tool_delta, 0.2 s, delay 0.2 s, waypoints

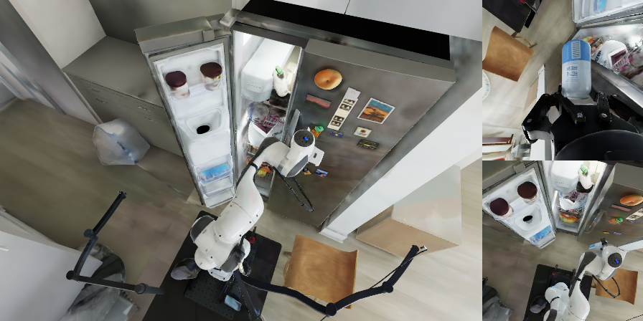R 287 971 597, 19 94 28, -30 -22 93, 67. Camera 2299, 0 85 53, 100 0 0

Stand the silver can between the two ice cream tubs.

R554586379467487466460
